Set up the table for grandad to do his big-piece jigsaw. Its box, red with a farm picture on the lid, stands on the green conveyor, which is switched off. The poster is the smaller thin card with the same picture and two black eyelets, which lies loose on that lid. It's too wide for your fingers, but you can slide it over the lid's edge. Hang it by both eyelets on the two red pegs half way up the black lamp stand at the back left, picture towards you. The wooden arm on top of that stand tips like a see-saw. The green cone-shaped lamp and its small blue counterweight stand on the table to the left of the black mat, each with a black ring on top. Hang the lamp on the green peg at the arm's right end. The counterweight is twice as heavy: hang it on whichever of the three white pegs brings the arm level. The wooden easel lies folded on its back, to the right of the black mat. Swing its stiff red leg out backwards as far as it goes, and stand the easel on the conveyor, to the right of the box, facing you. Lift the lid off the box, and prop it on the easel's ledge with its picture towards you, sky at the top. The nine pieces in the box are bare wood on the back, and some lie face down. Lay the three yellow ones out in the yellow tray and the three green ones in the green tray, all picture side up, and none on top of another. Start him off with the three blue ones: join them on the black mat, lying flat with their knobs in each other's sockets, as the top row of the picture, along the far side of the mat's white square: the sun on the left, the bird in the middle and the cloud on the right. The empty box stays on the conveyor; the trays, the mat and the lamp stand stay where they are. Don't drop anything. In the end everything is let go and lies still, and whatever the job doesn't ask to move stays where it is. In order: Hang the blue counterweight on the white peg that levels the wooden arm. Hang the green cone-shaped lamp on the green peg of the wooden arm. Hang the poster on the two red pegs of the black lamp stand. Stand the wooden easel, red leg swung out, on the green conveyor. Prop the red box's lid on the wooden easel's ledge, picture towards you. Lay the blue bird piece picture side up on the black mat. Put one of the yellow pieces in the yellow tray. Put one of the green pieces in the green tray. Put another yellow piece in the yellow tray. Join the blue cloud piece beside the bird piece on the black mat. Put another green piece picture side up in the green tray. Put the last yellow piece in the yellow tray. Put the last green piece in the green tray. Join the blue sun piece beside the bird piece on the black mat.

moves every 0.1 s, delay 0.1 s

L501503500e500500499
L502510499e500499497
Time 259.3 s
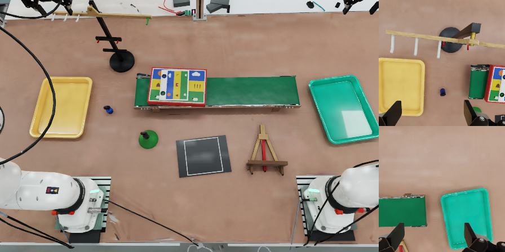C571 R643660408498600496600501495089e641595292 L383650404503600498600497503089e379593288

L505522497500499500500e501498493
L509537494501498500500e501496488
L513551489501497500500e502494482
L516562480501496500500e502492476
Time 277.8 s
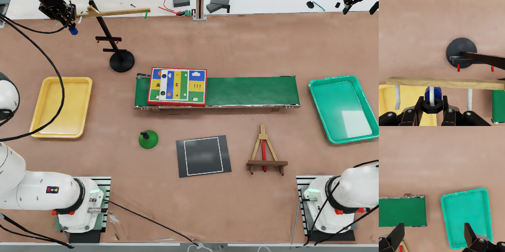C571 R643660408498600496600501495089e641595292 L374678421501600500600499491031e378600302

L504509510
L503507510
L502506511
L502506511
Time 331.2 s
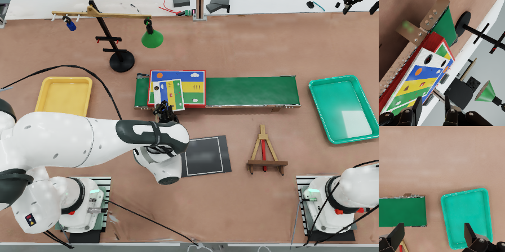C571 R643660408498600496600501495089e641595292 L471715347489536593447419525036e407595272

L490506476514509525500
L491509476515508525500
L491510477515507525500
L492510477516506525500
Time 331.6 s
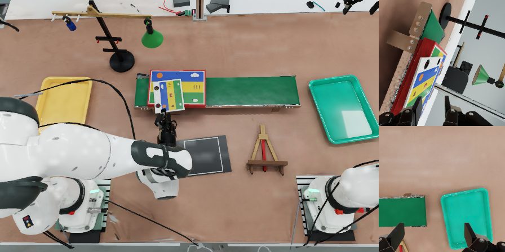C571 R643660408498600496600501495089e641595292 L470719339492521597468407518036e415599272

L493509478516506526500
L495509478516506526500
L496511491512504520500
L496511502509503514500
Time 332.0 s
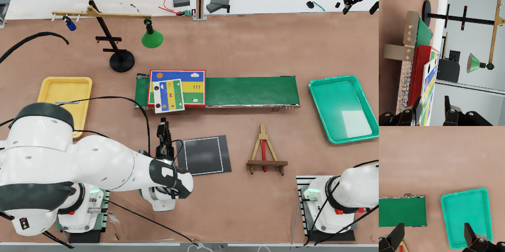C571 R643660408498600496600501495089e641595292 L468723333495508600488401508036e425605272

L496509512506501509500
L495504516505499507500
L494500516505499505500
L494498514505499505500
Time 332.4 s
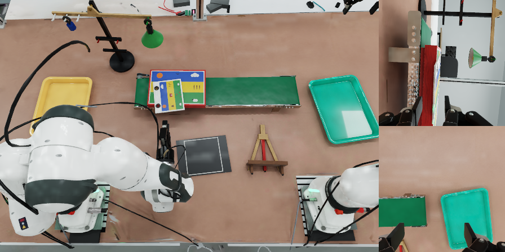C571 R643660408498600496600501495089e641595292 L469729334498504600496400504036e432612274

L494497512504499505500
L494498511504499505500
L494498511504499504500
L494497510504499504500
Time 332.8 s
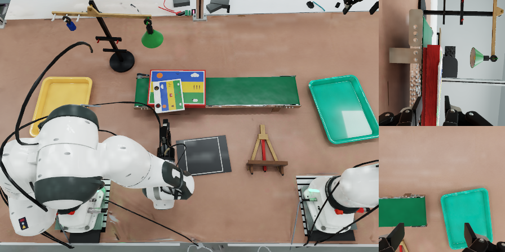C571 R643660408498600496600501495089e641595292 L469732336498504600497400503036e434614275

L493494509504499504500
L493492507504499504500
L493490506504499503500
L493490506504499503500
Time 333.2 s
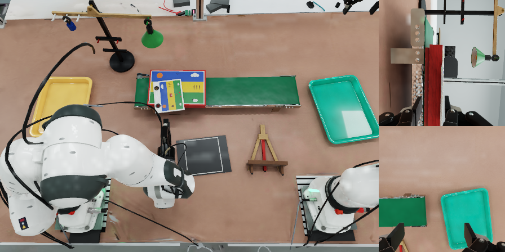C571 R643660408498600496600501495089e641595292 L469733337497503600498400503036e435615276

L493489506504499503500
L494491505503500503500
L495494502
L497496499
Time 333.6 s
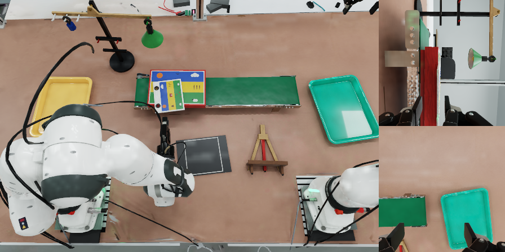C571 R643660408498600496600501495089e641595292 L468731339496500600499400500036e435616276

L499497498
L500497497
L500497498
L500497499
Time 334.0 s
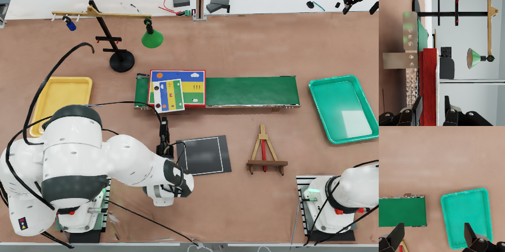C571 R643660408498600496600501495089e641595292 L467731338497500600501400500036e436616276

L500497500
L500497501
L500497501
L500497501
hold
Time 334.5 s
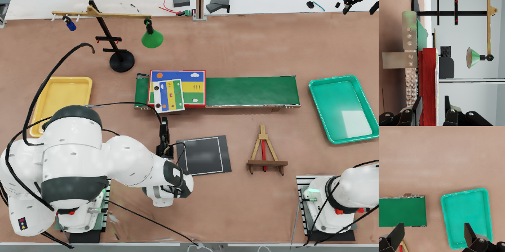C571 R643660408498600496600501495089e641595292 L467731338497499600501400499036e435615275

hold
hold
L499502500
L500503500
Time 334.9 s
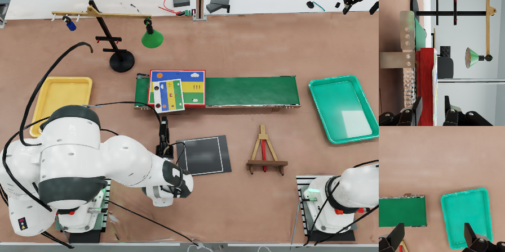C571 R643660408498600496600501495089e641595292 L467730338497499600501400499036e435615275

L500503500
L500503500
L500503500
L500503500
L500502500
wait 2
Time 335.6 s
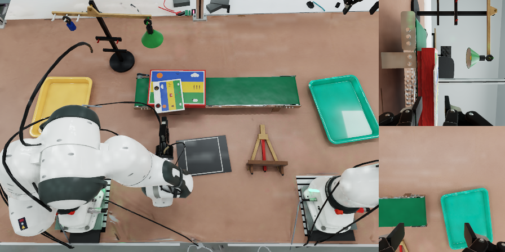C571 R643660408498600496600501495089e641595292 L467730338497500600501400500036e435615275

hold
L500501510
L500501519
L499501518
L498500521
L499500520
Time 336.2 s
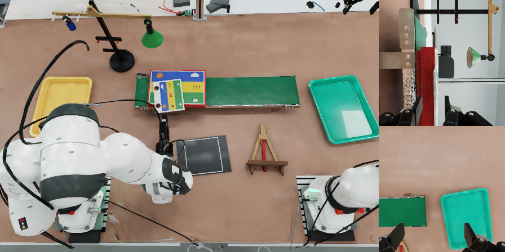C571 R643660408498600496600501495089e641595292 L467731342498500600501400500036e435615277

L501500520
L501499515
L502499513
L503499511
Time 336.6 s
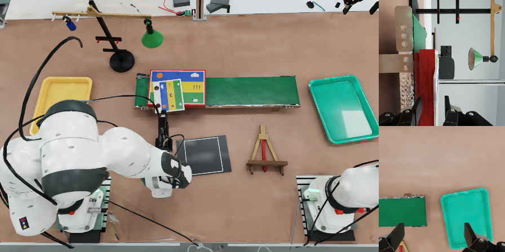C571 R643660408498600496600501495089e641595292 L466731347498500600501400500036e434615278

L503498512
L503498513
L502498513
L502498513
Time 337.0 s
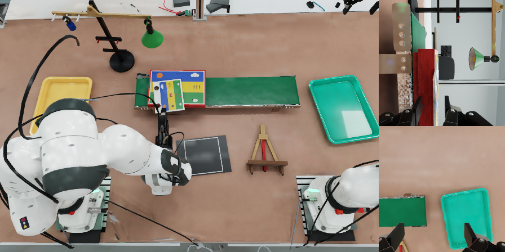C571 R643660408498600496600501495089e641595292 L466731350498500600501400500036e434615279

L502499510
L503499507
L503499505
L503498504
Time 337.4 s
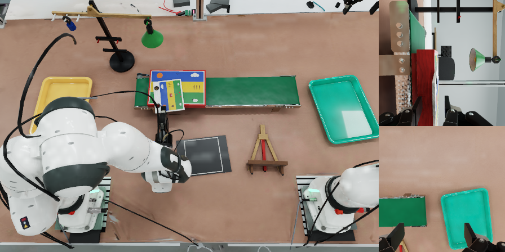C571 R643660408498600496600501495089e641595292 L466731351498500600501400500036e433615280

L503498503
L503498503
L502499503
L501499503
L500500502500499500464
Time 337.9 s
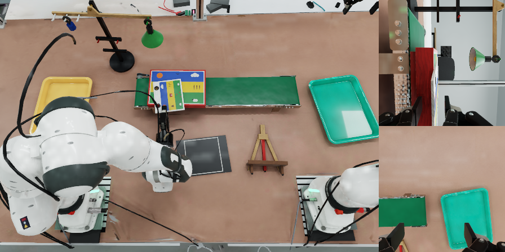C571 R643660408498600496600501495089e641595292 L467730352497500600501400500036e433615280

L500500501500500500464
L500500500500500500465
L500500499500500500480
L500500499500500500495
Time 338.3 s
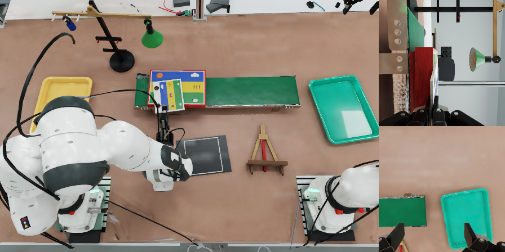C571 R643660408498600496600501495089e641595292 L467730352497500600501400500005e433615281

hold
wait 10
L500487497
L500474494
L495456489498497499496
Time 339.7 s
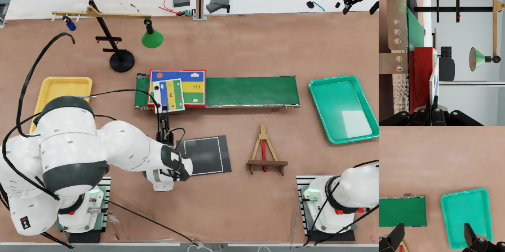C571 R643660408498600496600501495089e641595292 L468729352497500600501400500005e431612279

L488441483496494497496
L474445484492487494496
L464453487489482492496
L457465491487479490496
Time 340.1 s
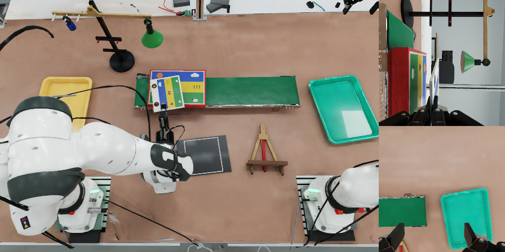C571 R643660408498600496600501495089e641595292 L465715348489505599497400505005e421603275

L455474495486477490496
L455480496486476490496
L456483496486476490496
L459483495486476489496
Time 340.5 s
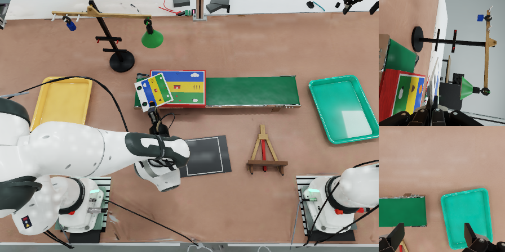C571 R643660408498600496600501495089e641595292 L455709348471519594486402515005e408595270

L460483495486476489496
L463482496487476488496
L465482497487476488496
L467483498487476487496
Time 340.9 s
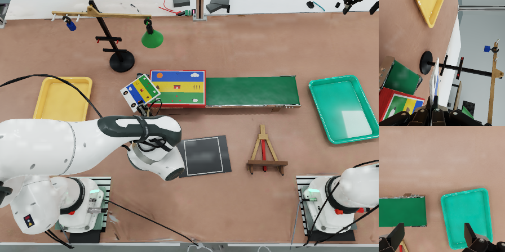C571 R643660408498600496600501495089e641595292 L445704347454534582472407523005e398591267

L470484499487476487496
L473485500487476486496
L475485500488476486496
L477486501488475486496
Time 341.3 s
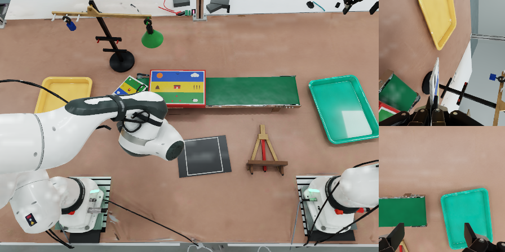C571 R643660408498600496600501495089e641595292 L435698347441552562453416525005e388589263

L478486501488475486496
L479487502488475485496
L479487502488475485496
L479487503488475486496
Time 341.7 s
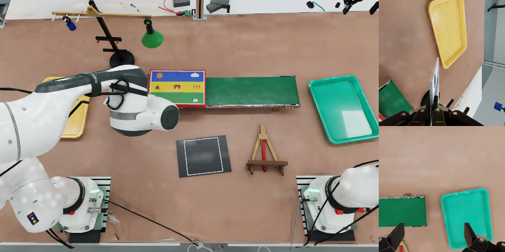C571 R643660408498600496600501495089e641595292 L428694349438566542436426521005e383588262

L479486503488475486496
L478486504488475487496
L477486504488475487496
L477486505487475487496
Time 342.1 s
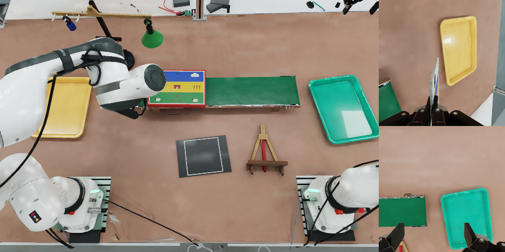C571 R643660408498600496600501495089e641595292 L421691352442578521422439512005e379588262

L477486505487475487496
L477486507486475487496
L477486508486475487496
L477486509486475487496
